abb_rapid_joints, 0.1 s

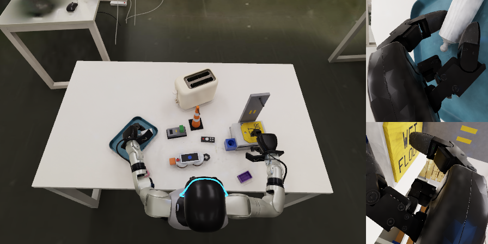R joints 1 -59 -1 14 -28 -16 -3, 329 -295 80, 43 13 -89, 86 24 45, 50, tips 2 54 133, 0 114 129, -40 45 61. L joints -20 24 14 28 39 10 -15, 391 259 26, 35 -52 -78, -91 -38 -16, 27, tips -3 -70 130, -3 -102 133, -41 -42 56. Camera -120 48 1046, 50 1 -87, 1 -100 0
T_ROB_R: MoveAbsJ [1.2,-59.3,-0.8,14.2,-27.7,-16.3,-2.5], vmax, fine, tool0;
T_ROB_R: g_MoveTo 50.1;
T_ROB_R: Set_thumb [2.4,54.0,132.9];
T_ROB_R: Set_index [0.3,114.1,128.7];
T_ROB_R: Set_middle [-40.2,44.5,60.9];
T_ROB_L: MoveAbsJ [-20.3,23.6,13.9,28.1,38.7,10.4,-14.7], vmax, fine, tool0;
T_ROB_L: g_MoveTo 27.2;
T_ROB_L: Set_thumb [-2.7,-69.7,130.3];
T_ROB_L: Set_index [-3.2,-102.3,133.3];
T_ROB_L: Set_middle [-40.8,-41.9,55.7];

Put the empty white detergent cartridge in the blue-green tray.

T_ROB_R: MoveAbsJ [1.9,-60.3,-2.3,14.9,-27.5,-16.2,-2.9], vmax, fine, tool0;
T_ROB_R: g_MoveTo 56.1;
T_ROB_R: Set_thumb [2.5,54.5,132.8];
T_ROB_R: Set_index [0.4,113.7,128.7];
T_ROB_L: g_MoveTo 0.0;
T_ROB_L: Set_index [-3.3,-102.6,133.3];
